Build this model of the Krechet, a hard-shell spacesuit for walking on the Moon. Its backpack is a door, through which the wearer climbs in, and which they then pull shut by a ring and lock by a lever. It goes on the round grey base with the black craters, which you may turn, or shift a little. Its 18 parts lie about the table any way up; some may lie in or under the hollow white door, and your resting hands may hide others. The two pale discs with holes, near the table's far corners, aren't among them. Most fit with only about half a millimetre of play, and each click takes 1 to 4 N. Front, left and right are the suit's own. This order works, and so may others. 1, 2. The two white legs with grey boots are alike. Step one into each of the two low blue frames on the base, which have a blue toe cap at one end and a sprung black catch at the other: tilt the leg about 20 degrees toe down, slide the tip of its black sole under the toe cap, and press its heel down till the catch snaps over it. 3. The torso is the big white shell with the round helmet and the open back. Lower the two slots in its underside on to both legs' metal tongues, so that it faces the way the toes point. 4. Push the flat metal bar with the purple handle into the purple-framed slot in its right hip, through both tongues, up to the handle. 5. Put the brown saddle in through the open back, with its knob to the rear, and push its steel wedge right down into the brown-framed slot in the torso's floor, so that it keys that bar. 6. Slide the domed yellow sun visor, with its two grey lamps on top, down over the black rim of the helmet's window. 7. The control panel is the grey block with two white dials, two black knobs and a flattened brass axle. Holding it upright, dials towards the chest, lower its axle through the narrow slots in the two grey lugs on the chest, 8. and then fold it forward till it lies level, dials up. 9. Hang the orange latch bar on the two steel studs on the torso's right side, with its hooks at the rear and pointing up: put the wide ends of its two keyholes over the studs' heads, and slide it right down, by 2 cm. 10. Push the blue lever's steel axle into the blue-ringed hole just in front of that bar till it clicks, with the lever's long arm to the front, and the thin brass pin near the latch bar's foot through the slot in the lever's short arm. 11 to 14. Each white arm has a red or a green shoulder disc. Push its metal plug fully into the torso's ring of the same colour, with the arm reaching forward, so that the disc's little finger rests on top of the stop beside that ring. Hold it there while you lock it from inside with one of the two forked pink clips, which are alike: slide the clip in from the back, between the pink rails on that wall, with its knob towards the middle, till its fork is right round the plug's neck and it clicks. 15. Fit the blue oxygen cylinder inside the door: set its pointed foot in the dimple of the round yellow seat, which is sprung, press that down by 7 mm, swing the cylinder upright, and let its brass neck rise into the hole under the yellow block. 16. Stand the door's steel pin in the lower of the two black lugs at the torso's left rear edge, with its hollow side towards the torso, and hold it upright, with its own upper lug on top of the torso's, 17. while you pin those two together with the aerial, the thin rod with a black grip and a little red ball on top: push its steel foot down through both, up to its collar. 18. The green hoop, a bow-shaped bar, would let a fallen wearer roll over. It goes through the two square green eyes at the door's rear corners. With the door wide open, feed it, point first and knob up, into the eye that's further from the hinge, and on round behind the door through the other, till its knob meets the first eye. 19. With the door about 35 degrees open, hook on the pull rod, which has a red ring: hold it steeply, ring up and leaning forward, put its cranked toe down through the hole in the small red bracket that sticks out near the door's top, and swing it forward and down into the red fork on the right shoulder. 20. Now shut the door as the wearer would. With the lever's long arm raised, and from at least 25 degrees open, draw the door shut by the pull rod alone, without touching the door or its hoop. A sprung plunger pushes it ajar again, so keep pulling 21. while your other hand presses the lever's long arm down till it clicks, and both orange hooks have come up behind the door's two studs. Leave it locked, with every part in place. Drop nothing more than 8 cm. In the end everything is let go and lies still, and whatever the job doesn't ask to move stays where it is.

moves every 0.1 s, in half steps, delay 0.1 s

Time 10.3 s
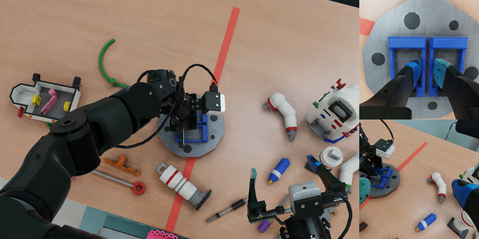C572 R545673288483527595597490521095e541644189 L509722322535594494499495400014e459648290

L497490532511494501490
L497490532511494501490
L495490533511494501490
L495492533511494501490
L495492533511494501490
L495490533511494501490
L497494520506496500518
L498500507502498501518
R538530503490516503464 L486466508502498499515
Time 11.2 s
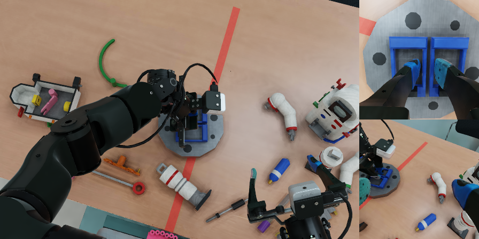C572 R545673288483527595597490521095e541644190 L509722323535594496500496400022e458648290

R577562507483532507464 L474434503
R600578506479540508478 L458414506503490466500
R600578506479540508495 L452412500505482432500e336494475
R598578507479542508500 L427424492504476420500e334482453
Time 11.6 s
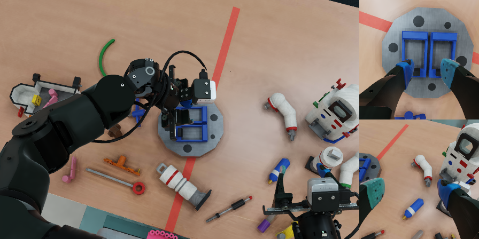C572 R561686289503539592600496498060e541649195 L503706324558582501506496400030e439648287

R598578507479542508500 L424430489504476420500
R573560508486530508500 L431428485500476415500
R552544506490522507500 L430428489500474415500
R524522503495512504500 L438452493500478437500
